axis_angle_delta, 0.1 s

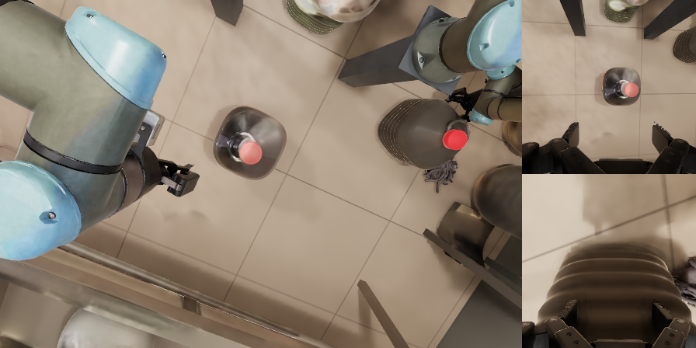R 18 -730 151, -53 22 -82, -39 -92 0, 87. L -461 170 988, 0 -12 -99, 0 -99 12, 87. Camera -314 85 1531, -18 -14 -97, 43 -90 5

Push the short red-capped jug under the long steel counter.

right position: 0.3 -0.2 -0.2; rotation: 0.20 0.38 -0.90 0.1; gripper: 8.8
left position: 0.0 0.0 0.0; rotation: 0.55 -0.76 0.35 0.1
